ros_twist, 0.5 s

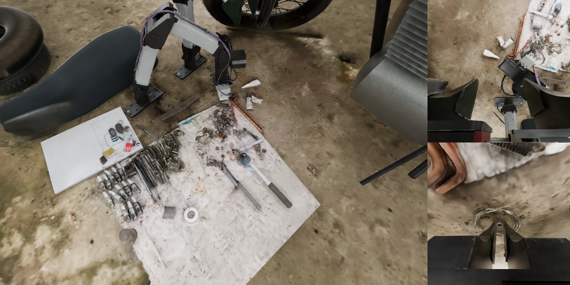R 218 149 14, 3 -2 -100, -58 -81 0, 12. L 281 209 362, 61 4 -79, 0 -100 -5, 87. Camera 667 -390 772, -30 34 -89, 74 67 0

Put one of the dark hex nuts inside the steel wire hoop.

right_twist: {linear: {x: 0.000, y: 0.000, z: 0.000}, angular: {x: 0.00, y: 0.00, z: 0.00}}
right_gripper: {position: 0.000}
left_twist: {linear: {x: 0.000, y: 0.000, z: 0.000}, angular: {x: 0.00, y: 0.00, z: 0.00}}
left_gripper: {position: 0.087}
